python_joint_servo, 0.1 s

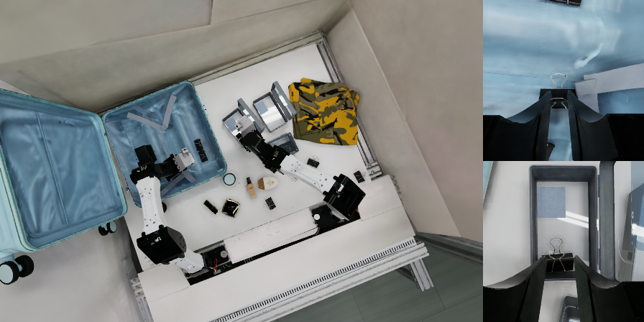R joints 34 112 75 -5 14 9, 442 -57 76, 74 20 -65, 29 -95 4, 35. L joints 1 123 98 -61 29 83, 423 267 51, 6 -48 -87, -99 -13 0, 20. Camera 278 28 1061, 7 -3 -100, -36 -93 0
right.servo_j([0.587, 1.962, 1.313, -0.079, 0.242, 0.160])
right.gripper.move(0.035)
left.servo_j([0.023, 2.151, 1.709, -1.073, 0.509, 1.455])
left.gripper.move(0.020)

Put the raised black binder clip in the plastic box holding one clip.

right.servo_j([0.565, 1.769, 1.134, 0.079, 0.129, 0.274])
right.gripper.move(0.036)
left.servo_j([0.008, 2.084, 1.791, -1.163, 0.539, 1.424])
left.gripper.move(0.005)
